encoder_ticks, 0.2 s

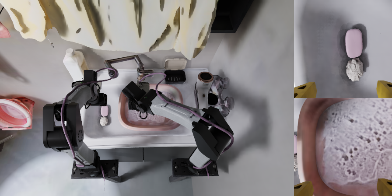R joints 48 94 66 -39 16 47, 284 19 117, 46 10 -88, -1 -99 -12, 63. L joints 1 96 55 -36 -5 2, 329 252 48, 24 8 -97, 0 -100 -9, 60. Camera -106 3 907, 47 -2 -88, -2 -100 1
2598,3115,2800,1610,2232,2586,63,2062,3136,2678,1643,1995,2076,60

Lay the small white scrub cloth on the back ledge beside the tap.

2598,3115,2800,1610,2232,2586,63,2061,3136,2670,1651,1994,2075,61
